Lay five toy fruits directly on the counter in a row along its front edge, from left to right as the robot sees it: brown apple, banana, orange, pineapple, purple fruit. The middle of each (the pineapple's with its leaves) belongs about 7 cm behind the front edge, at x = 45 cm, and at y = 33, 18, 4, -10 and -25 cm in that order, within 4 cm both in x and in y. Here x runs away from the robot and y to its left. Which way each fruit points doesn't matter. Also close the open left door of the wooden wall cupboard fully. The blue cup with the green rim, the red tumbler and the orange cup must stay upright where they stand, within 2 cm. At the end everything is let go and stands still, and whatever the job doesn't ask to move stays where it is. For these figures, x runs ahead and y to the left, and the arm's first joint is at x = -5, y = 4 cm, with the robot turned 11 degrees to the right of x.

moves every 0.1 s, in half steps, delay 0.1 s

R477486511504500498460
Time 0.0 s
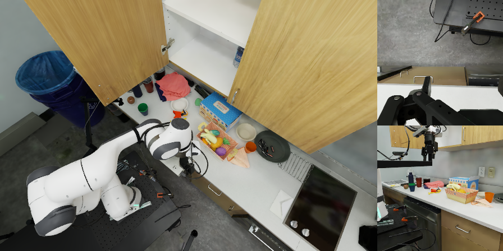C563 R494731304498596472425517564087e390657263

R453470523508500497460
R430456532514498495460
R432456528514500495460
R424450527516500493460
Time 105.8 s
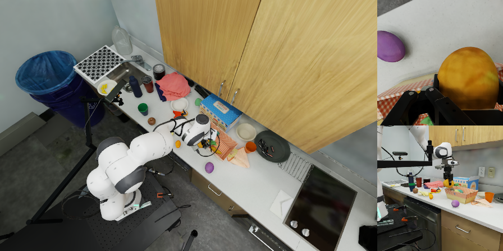C563 R524782361504600501453501588066e438662293

R407516454506510496490
R413532457506512496490
R432552464506512496490
R450568471506512496490
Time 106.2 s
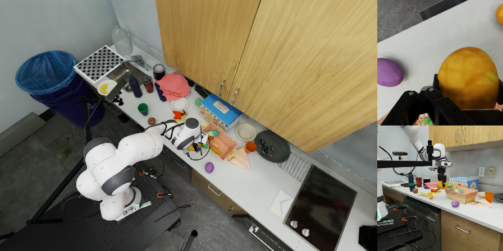C563 R511786356505600501455501589066e430658291

R471578480506510496490
R485584485504510496490
R497564492504506498490
R504566496504506498490
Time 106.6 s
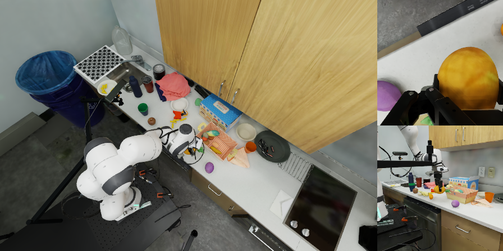C563 R506796354506600501459501591066e431659292

R510562495504506498490
R510562495504506498490
R508548497504504498490
R506542500
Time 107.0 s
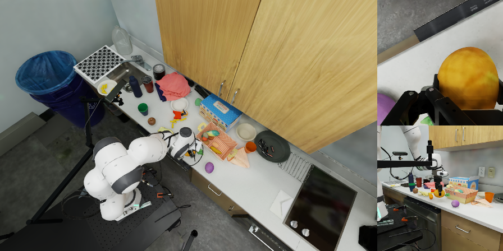C563 R506805353505600501461501592066e437661293

R506534500
R504530502
R504528502
R504528500
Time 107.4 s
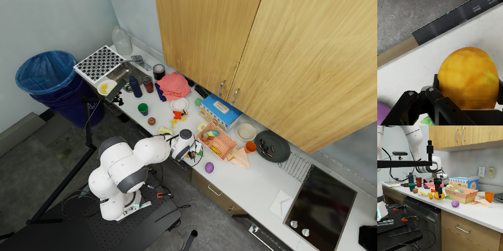C563 R505810353505600501461501592066e441663294

R506526500
R506526500
R506526500
R506520502
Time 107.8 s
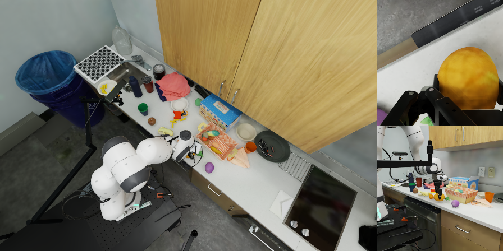C563 R505813352505600501461501592066e443664295

R506514502
R508508501
R508506501
R508504501
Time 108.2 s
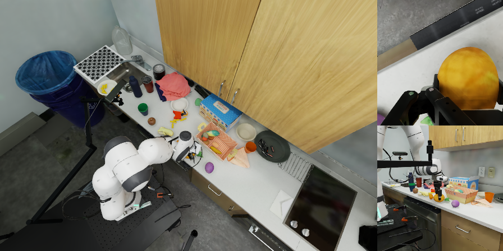C563 R505814352505600501461501592066e444665295

R508504501
R506504502
R502506500
hold
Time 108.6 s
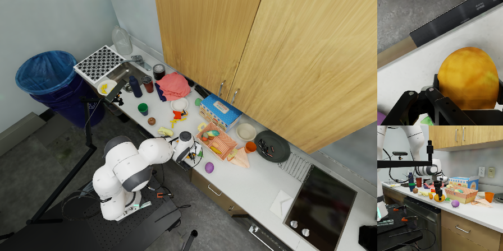C563 R506814353506600502461500592066e445665295

hold
hold
hold
hold
R498498498500502500522
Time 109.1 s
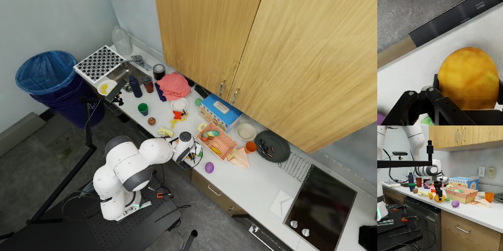C563 R506815353507600503462500592066e445666296

R498496498500502500522
R498496498500500500522
R498494498500500500517
R496466496
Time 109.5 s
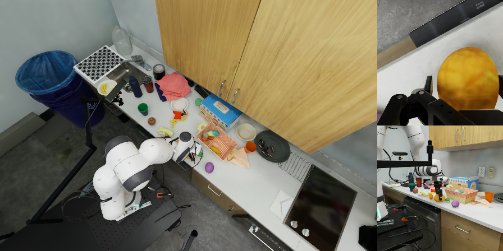C563 R506815353507600503462500593083e445666296

R494440494
R490412493
R485392487
R478384475
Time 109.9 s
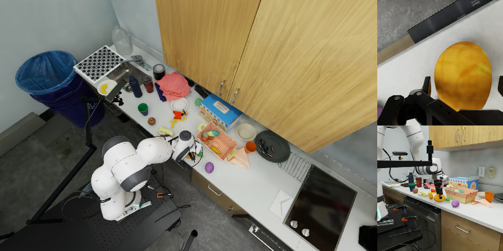C563 R507810354507600504463499593087e442664295

R472384466
R467388460
R463392458
R463396458
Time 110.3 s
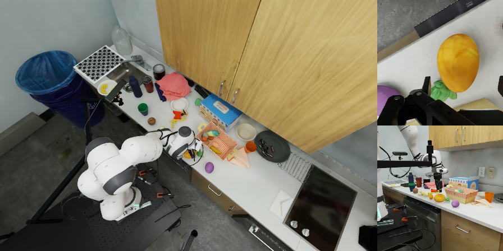C563 R506796353508600504463499593087e429658291

R461398460
R466424468
R470450476
R475474482
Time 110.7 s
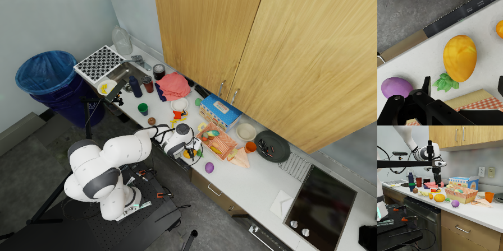C563 R504783349508600503463501593087e417655288

R475488488
R477492491500498506500
R483490491
R492488493
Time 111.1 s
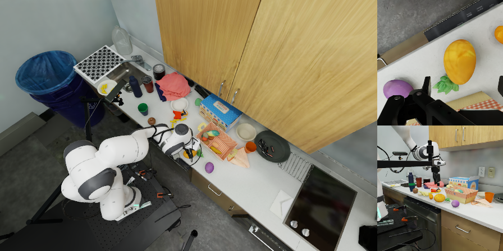C563 R502782348507600503463500593087e414655288

R496490494
R498494496
hold
hold
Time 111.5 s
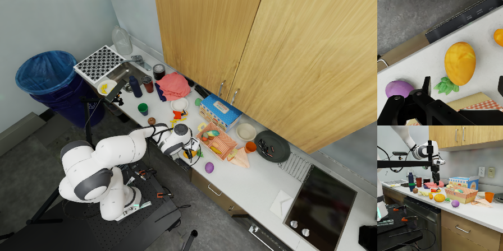C563 R501781347507600503462500593087e412654287

R502502502
R502502504
R502502504
R502502504
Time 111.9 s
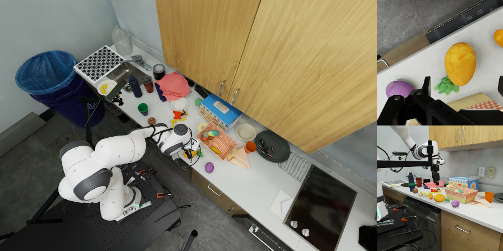C563 R501781347507600502462500593087e411654287

R502502504
R502502504
R502502504
R502502504
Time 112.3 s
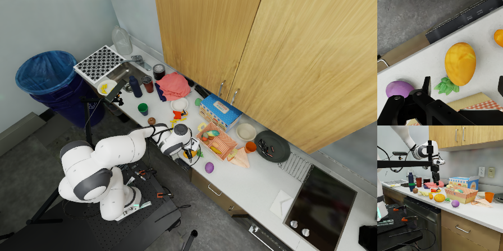C563 R501781347507600502462500593087e411654287

R502502504
R502502504
R502502504
R502502504
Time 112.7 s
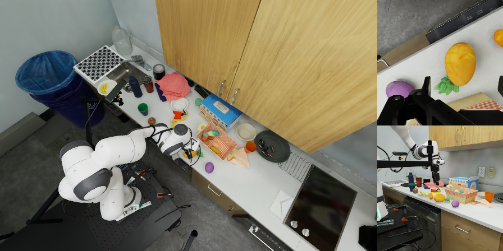C563 R501781347507600502462500593087e411654287

R502502504
R502502504
R502502504
R502502504
R502502504
R502502504
done
